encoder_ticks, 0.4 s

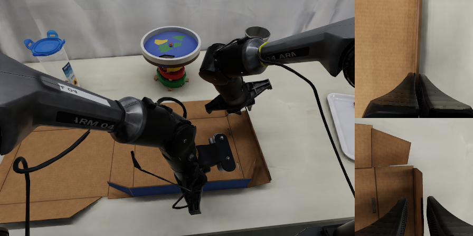R joints 37 116 -74 -34 66 55, 338 -169 89, 20 -47 -86, -3 -88 48, 21. L joints -60 106 -53 -14 29 42, 150 -18 58, 1 -24 -97, -100 1 -2, 2. Camera -49 37 548, 63 -4 -78, -9 -100 -2
2473,3373,1201,1661,2803,2673,21,1370,3257,1444,1885,2374,2527,2

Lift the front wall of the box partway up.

2447,3316,1182,1746,2807,2597,26,1366,3265,1449,1896,2367,2530,0
